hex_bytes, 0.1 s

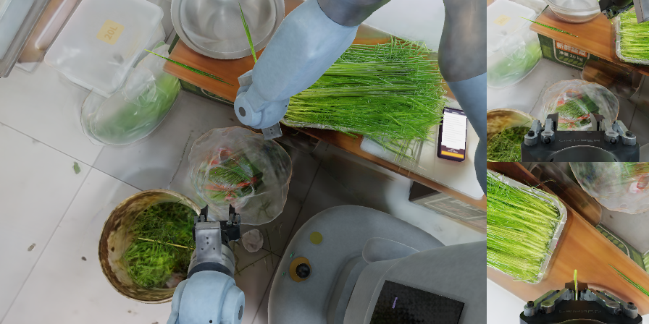R 49 853 423, 5 84 55, -95 20 -22, 4. L -55 778 89, -2 82 57, 100 0 4, 49. Camera 1010, 0 97 24, 100 0 0

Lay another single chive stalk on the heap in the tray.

8027CA7FA8728428BAFC8800800800800800800850
